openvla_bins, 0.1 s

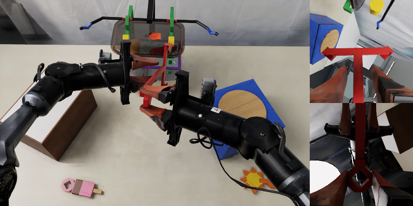R -15 -8 559, -86 -31 40, -7 85 52, 38. L -7 -81 676, 94 -13 32, 7 -85 -52, 39. Camera 849, 0 -50 -86

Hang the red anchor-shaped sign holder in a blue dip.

129 126 129 127 127 130 62 122 128 126 128 128 128 99
